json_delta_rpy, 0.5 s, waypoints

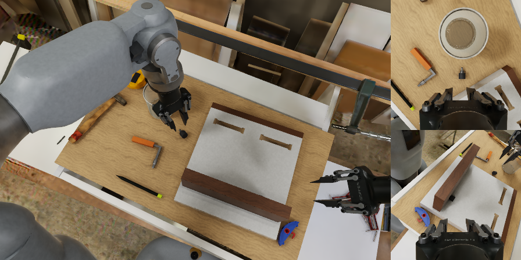R 376 -178 525, -13 55 -82, 83 52 22, 37. L 412 177 469, -10 -18 -98, 87 -50 0, 29. Camera 167 18 1161, 34 15 -93, 42 -91 0

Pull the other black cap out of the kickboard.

{"right": {"position": {"x": -13.3, "y": 50.7, "z": -28.9}, "rotation": {"roll": -14.7, "pitch": -4.5, "yaw": 29.4}}, "left": {"position": {"x": 0.3, "y": 0.1, "z": 0.3}, "rotation": {"roll": -0.1, "pitch": -0.1, "yaw": 0.0}, "grip": 0.29}}
